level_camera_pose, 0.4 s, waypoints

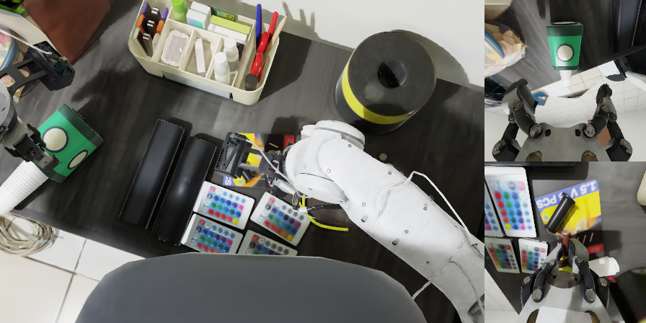R 56 1047 157, -28 96 9, 31 0 95, 11. L -330 895 188, -1 100 -2, 72 -1 -70, 116. Camera 1065, 0 99 17, 100 0 0
R514762289472596509531500595011 L417724297499600498572499430116

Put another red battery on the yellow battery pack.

R515755289472596508531501595030 L417724297499600498572500430116
